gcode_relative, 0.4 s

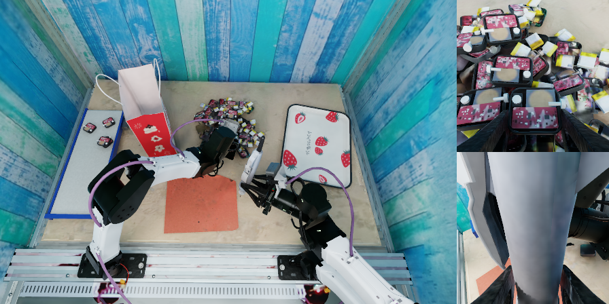R 208 -100 193, 49 87 -10, 83 -50 -24, 32. L 431 -50 63, 76 -30 -58, -39 -92 -3, 40. Camera -45 -38 839, 47 -1 -88, 1 -100 2

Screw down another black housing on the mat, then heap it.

T1 G91 G1 X0.0 Y0.0 Z0.0 A0.0 B0.0 C0.0 S0.0
T2 G91 G1 X0.3 Y0.3 Z-0.1 A-0.1 B-0.1 C0.0 S38.5
